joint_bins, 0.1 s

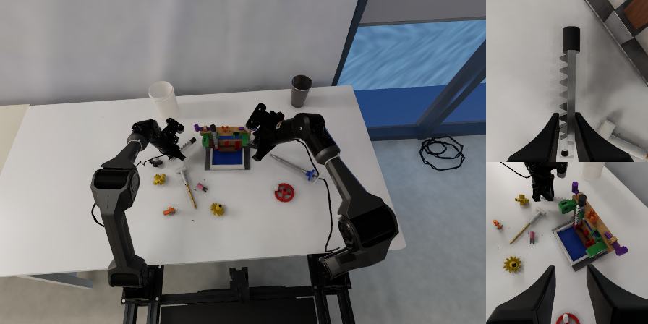R joints 21 89 -82 29 58 -50, 346 -81 276, 36 54 -76, 86 -51 5, 33. L joints -5 123 -91 -14 52 45, 458 219 45, 17 -18 -97, -67 -74 2, 16. Camera -124 -39 979, 49 0 -87, -5 -100 -3

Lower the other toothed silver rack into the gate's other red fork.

128 128 128 128 128 128 86 128 128 128 128 128 128 0
